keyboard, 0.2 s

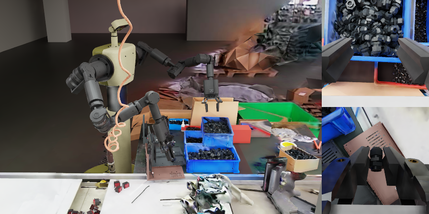R 52 811 1448, 32 93 -18, -48 -1 -88, 18. L 334 705 1860, 5 91 -41, -100 7 4, 57. Camera 917, 0 34 94, 100 0 0

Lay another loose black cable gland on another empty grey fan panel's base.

R> d1 f6 w1 x18 L> f7 s2 z2
